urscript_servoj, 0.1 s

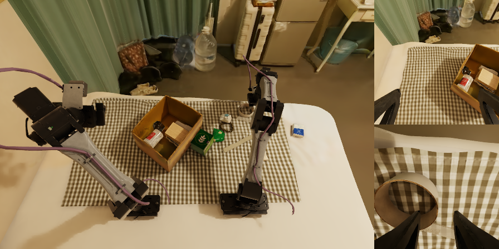R joints -16 150 139 -75 0 -16, 500 -369 59, 8 -3 -100, 0 -100 3, 38. L joints 50 66 106 -87 36 37, 208 319 441, 81 3 -59, 0 -100 -6, 90. Camera -195 -4 935, 56 1 -83, -1 -100 -2
servoj([-0.2715, 2.6096, 2.4256, -1.3044, 0.0033, -0.2722]) # right
rq_move(145) # right
servoj([0.8661, 1.1483, 1.8585, -1.5245, 0.6358, 0.6395]) # left
rq_move(0) # left

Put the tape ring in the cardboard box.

servoj([-0.2720, 2.5968, 2.3646, -1.2428, 0.0063, -0.2644]) # right
rq_move(146) # right
